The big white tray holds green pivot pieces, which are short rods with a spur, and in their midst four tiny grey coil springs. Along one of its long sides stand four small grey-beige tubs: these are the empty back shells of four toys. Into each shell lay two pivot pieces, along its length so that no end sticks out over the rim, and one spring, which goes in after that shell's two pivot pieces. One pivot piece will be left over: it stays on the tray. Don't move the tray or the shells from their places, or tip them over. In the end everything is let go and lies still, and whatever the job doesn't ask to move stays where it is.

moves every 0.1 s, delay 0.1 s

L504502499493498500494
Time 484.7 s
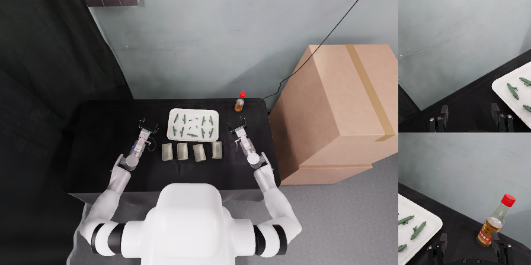C564 R554770399472511595589465530071e592743261 L436771397527509596589534471071e395744260

L508505499485497500494
L511501499484497499488
L510499499484497499488
L510499499484497499488
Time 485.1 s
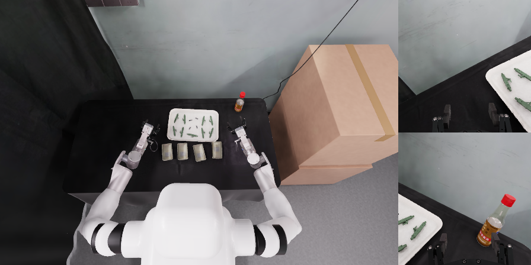C564 R554770399472511595589465530071e592743261 L439774396522533592591527468057e396744262

L511499500484497499488
L512499501484496500488
L512498501485496500488
L513499501485497499488
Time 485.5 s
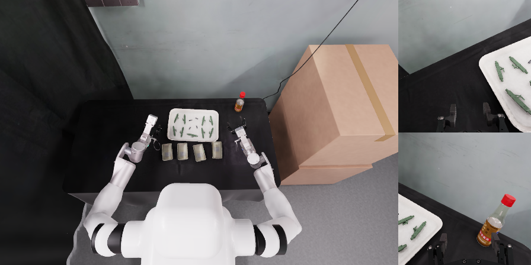C564 R554770399472511595589465530071e592743261 L442776395517555582593520468041e399744268

L512500500484497499488
L511500501484496499488
L511500501484496499490
L511501501484496499494
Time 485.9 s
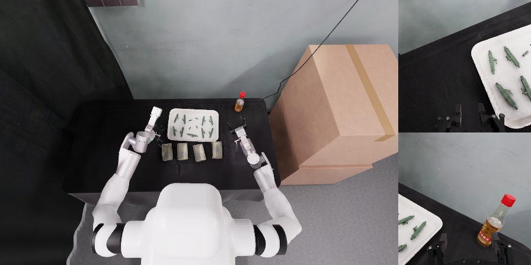C564 R554770399472511595589465530071e592743261 L447778394513574566594511469025e405743279

L511501502484496499500
L512501501483496499500e482461543
L504503500481496502500e478449547
L502503500479496503500e488447548
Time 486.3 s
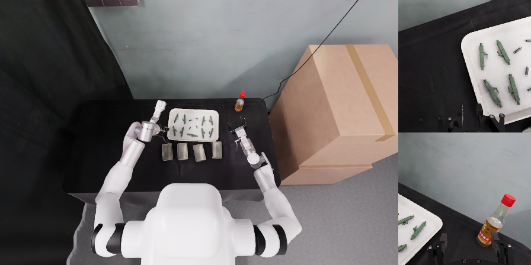C564 R554770399472511595589465530071e592743261 L453780392514586549596502471022e407734291

L501502501479495503500e499447547
L505502503487489503500e510470531
L511503504497483503500
L522509497500483501500
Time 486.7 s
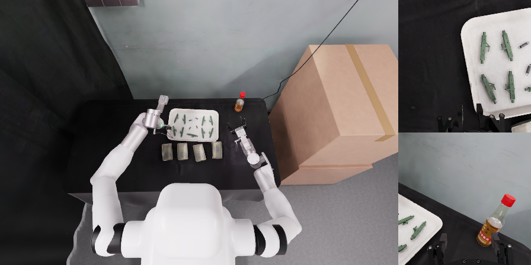C564 R554770399472511595589465530071e592743261 L456781393504594534599500487022e408723303

L522510495499485499500e514502505
L516506497499491499500e505495506
L507503500500493502500
L509504499500492501500
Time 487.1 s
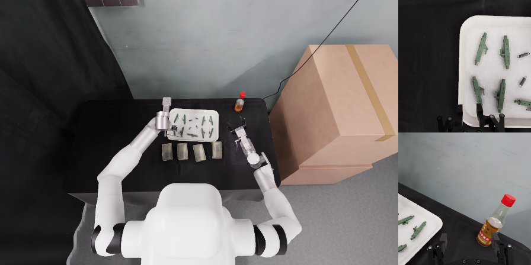C564 R554770399472511595589465530071e592743261 L462784392498594534600500504022e413724305

L512505498500493499500
L509505497500494499500e504497504
L505503498500495500500e500493505
L503502500500496501500
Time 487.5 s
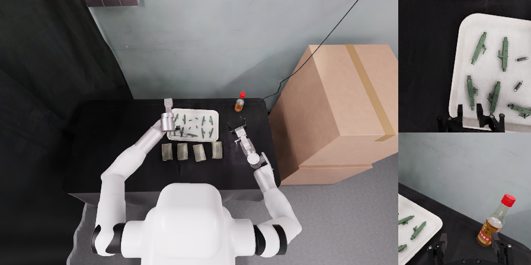C564 R554770399472511595589465530071e592743261 L466786390497594534599499513022e416724306

L504502500500495501500
L507503499500494500500
L506503499500496500500
L503502499e499493504
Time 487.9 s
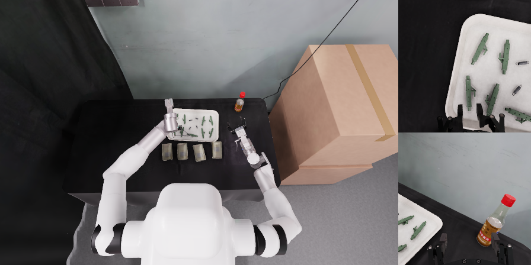C564 R554770399472511595589465530071e592743261 L468786390494594534598500519022e418723307

Le497493504
L497499502
hold
hold
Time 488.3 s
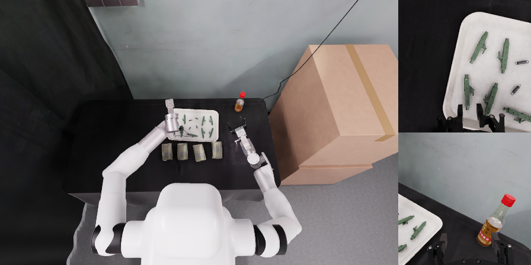C564 R554770399472511595589465530071e592743261 L468787390493594534598500520022e418722307

hold
hold
L499508500
L499514500
L498516499
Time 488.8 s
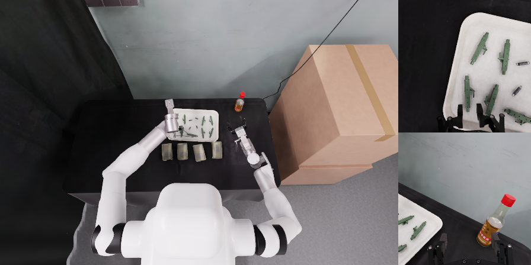C564 R554770399472511595589465530071e592743261 L467789391493594534598500520022e418722307

L500511499
L501509499e499495503
L501508500e498493504
L498507501
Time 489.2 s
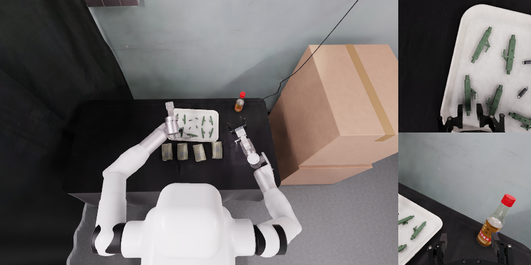C564 R554770399472511595589465530071e592743261 L468793390494594534598499520022e418722307

L498506501
L500506500
L501507499
L501506499500501500494
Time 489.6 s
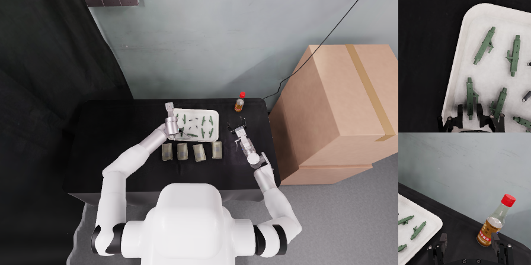C564 R554770399472511595589465530071e592743261 L467796391493594534598500520022e418721308

L500504500500501500494
L500502500500501500489e499495503
L500501499499500500490e499495503
L499500500500500501492
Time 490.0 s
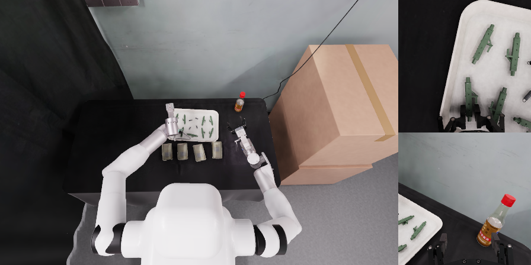C564 R554770399472511595589465530071e592743261 L467797390494594533598499519010e418721308

L499499500500500501494
L501499500500500500495
L502500500500500500495
L502500500500500500504
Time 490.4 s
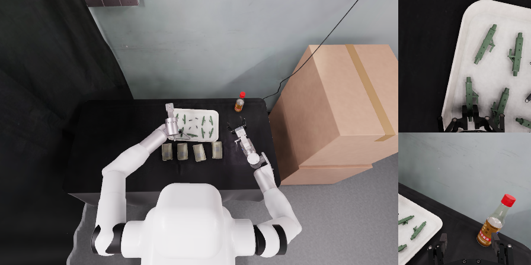C564 R554770399472511595589465530071e592743261 L467797391494594533598500519009e418721308

hold
hold
hold
L499490499
L499479498
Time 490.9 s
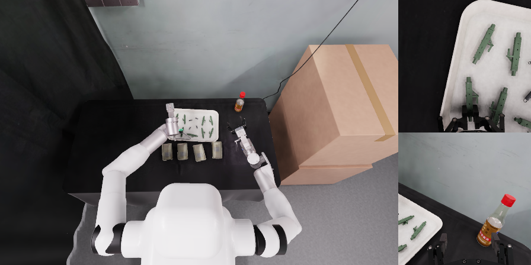C564 R554770399472511595589465530071e592743261 L467796390493594533598500519009e416720308

L498471486501502500500
L496470473501503500500
L494483466
L494494464501502499500e467493488
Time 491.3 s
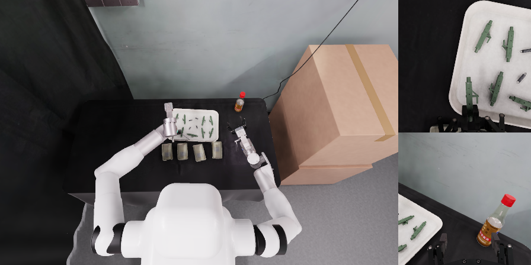C564 R554770399472511595589465530071e592743261 L465785382494594534598500517009e408719305

L494500462500503499500e468490489
L491500465501503501500
L493501465
L494503466500502501500
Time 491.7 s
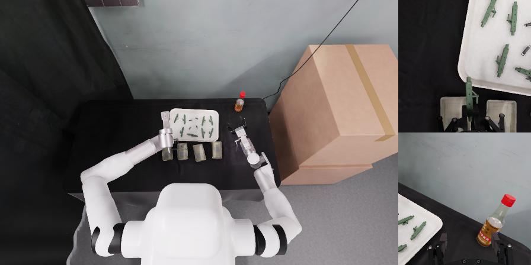C564 R554770399472511595589465530071e592743261 L463785367495594535599499515009e397717301

L496503477e485489495
L497507483e489487499
L496507487501502500500
L497509487
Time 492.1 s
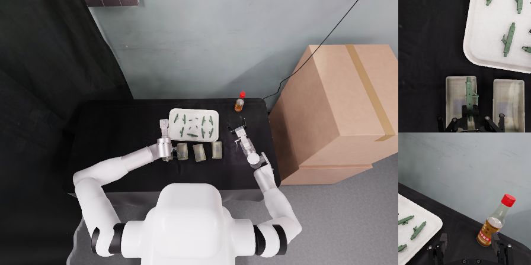C564 R554770399472511595589465530071e592743261 L461787359496593535599499513009e392715298

L498508489
L499509493e498493502
L500509497e499491505
L498507500
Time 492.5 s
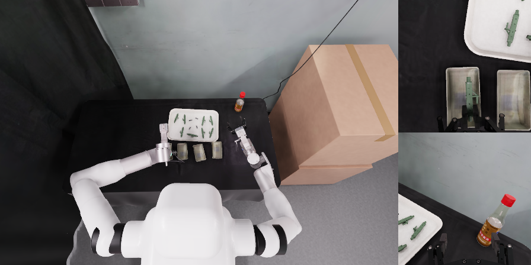C564 R554770399472511595589465530071e592743261 L461791356496593535599499512009e391714298

L499507500
L500507500
L501508499e502495504
L501506499e502493505
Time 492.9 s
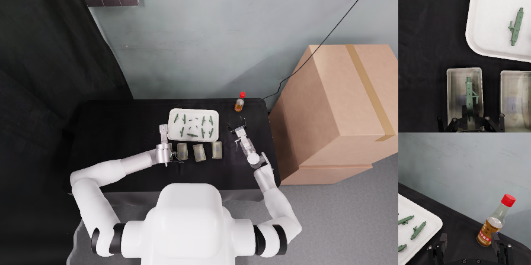C564 R554770399472511595589465530071e592743261 L461794356496594535599499513009e391713298

hold
hold
hold
hold
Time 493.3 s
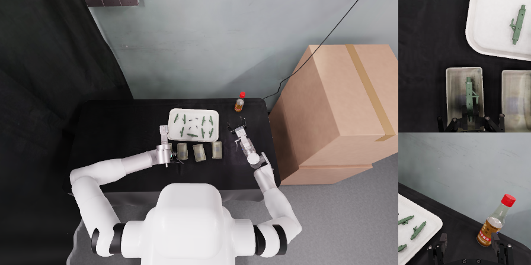C564 R554770399472511595589465530071e592743261 L460794356496593535599500512009e391712299

L500500500500500500514
L500500500500500500505
hold
hold
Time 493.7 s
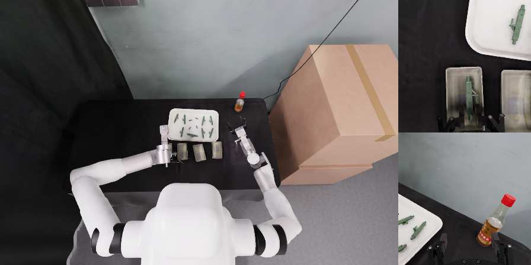C564 R554770399472511595589465530071e592743261 L461794356496593535599500512015e391712299

hold
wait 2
L500490501
L501481502
L507480516500504500508
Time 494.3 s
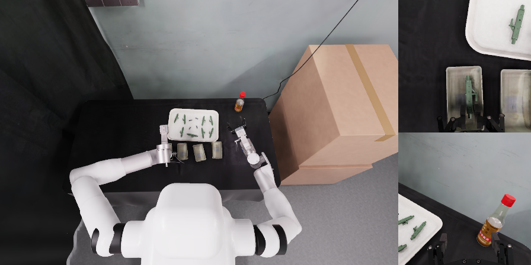C564 R554770399472511595589465530071e592743261 L461791356496594535599500513014e392711300

L513484527498507500507
L511488525499505500505
L512493527499504500500
L514498529498506500500
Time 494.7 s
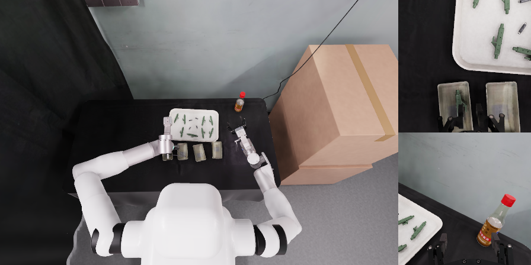C564 R554770399472511595589465530071e592743261 L466787365499595532600500504021e397708305

L515497532498506500500
L515498532498506500500
L515499532498506500500
L513499529498505500500
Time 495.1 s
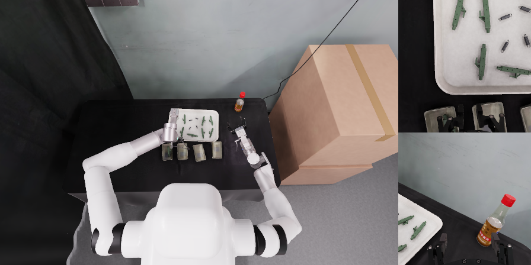C564 R554770399472511595589465530071e592743261 L472787377502596529600500495021e406707311

L507499518
L505500514500502501500
L506503514499503501500
L506503513499503500500e517507503
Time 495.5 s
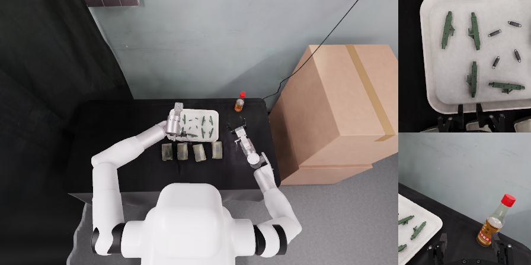C564 R554770399472511595589465530071e592743261 L476787384503596527600500490021e414706314

L504502510500502500500e513509501
L505505506499502500500
L504506504
L502505504499501500500
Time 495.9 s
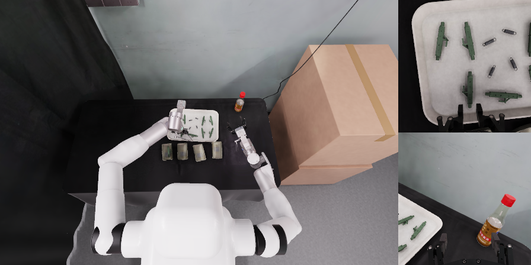C564 R554770399472511595589465530071e592743261 L478788388504596527599500488021e419708315

L501505503
L500506502499501501500
L500507501
L500505500
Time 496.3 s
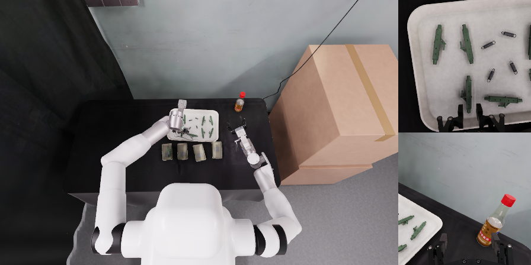C564 R554770399472511595589465530071e592743261 L478790389504597526599500487021e421708315

L500503499
L500502499
L499502499e499505498
L499502499e498505498
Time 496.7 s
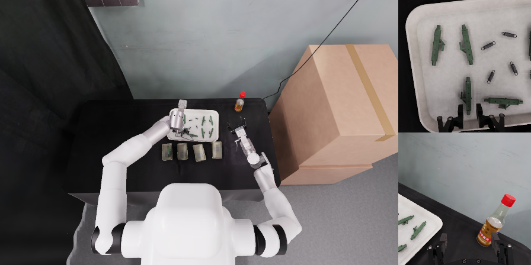C564 R554770399472511595589465530071e592743261 L478791389503597526599500487021e422708315

L500501498
hold
hold
hold
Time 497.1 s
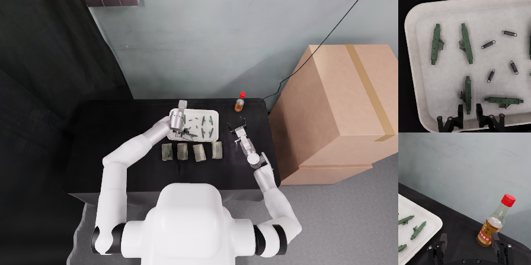C564 R554770399472511595589465530071e592743261 L478791389503597525599500487021e422709315

hold
L499505500500501500500
L499509500
L499510499500501500500
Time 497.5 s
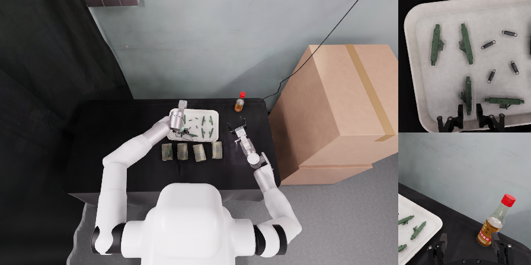C564 R554770399472511595589465530071e592743261 L478792389504597525599500486021e422710315

L501509499
L500506499
L500506500
L500507501
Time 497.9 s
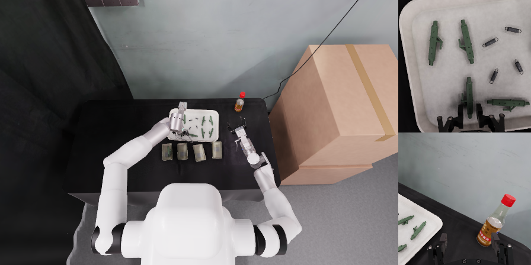C564 R554770399472511595589465530071e592743261 L478795389504597525599500485021e423710314

L501506500
L501503500500500500494
L501502500500500500494
L500502500500500500489
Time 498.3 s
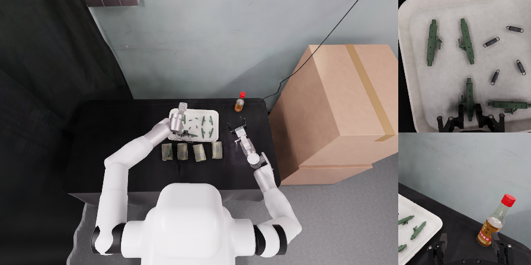C564 R554770399472511595589465530071e592743261 L478796389504597525599500485016e423711314

L501501500500500500491
L500501500500500500492
L500501500500500500494
L500500500500500500495
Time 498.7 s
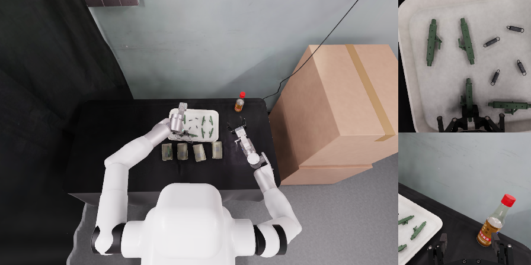C564 R554770399472511595589465530071e592743261 L478797389504597525599500485009e423711314

L500500500500500500495
L500500500500500500504
hold
hold
hold
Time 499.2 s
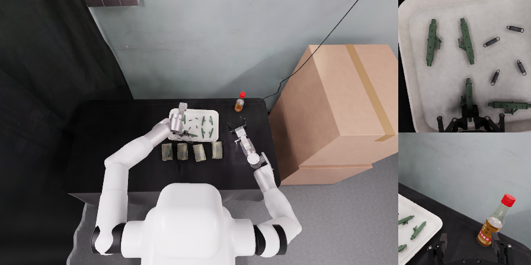C564 R554770399472511595589465530071e592743261 L478797389504597525599500485009e422711314

L500489499
L499479498501499500500
L491470488502495499500
L484468476502492499500
L481480470502493499500
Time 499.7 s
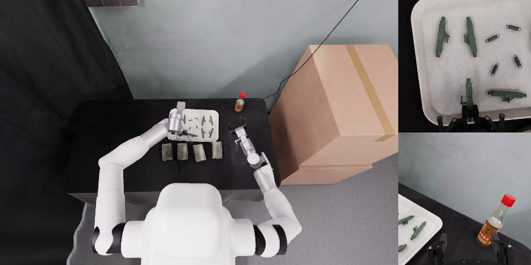C564 R554770399472511595589465530071e592743261 L474787383502596527600501492009e414710312

L482493468502494499500
L481499467501494500500
L489499479500497500500
L489499480500497499500
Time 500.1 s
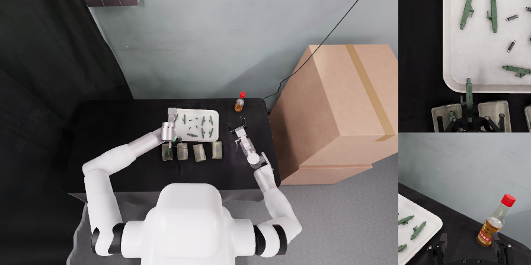C564 R554770399472511595589465530071e592743261 L467785372500596529600501499009e401711306

L484499474501494499500
L481501470501494500500
L489500479501497500500
L491502484501497500500
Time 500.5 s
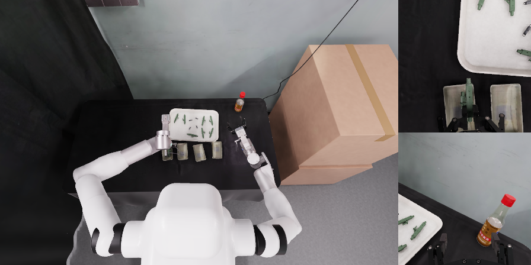C564 R554770399472511595589465530071e592743261 L461786363498595530600500506009e393711301

L490504485501496500500e488493494
L490506484500497500500e489492495
L492503489500498500500
L496501494
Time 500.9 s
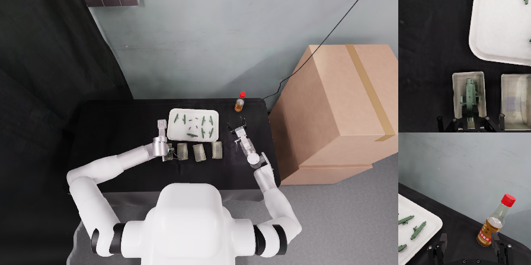C564 R554770399472511595589465530071e592743261 L457787357497595530599500511009e389710299

L498504496
L498506497
L498507497
L498507498e499495502
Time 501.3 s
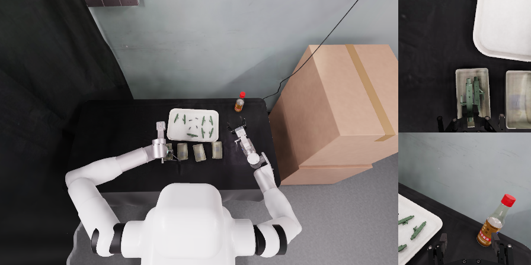C564 R554770399472511595589465530071e592743261 L457790356497595530599500511009e388710298

L499504498e499493503
L498503501
L500504501
L500503501
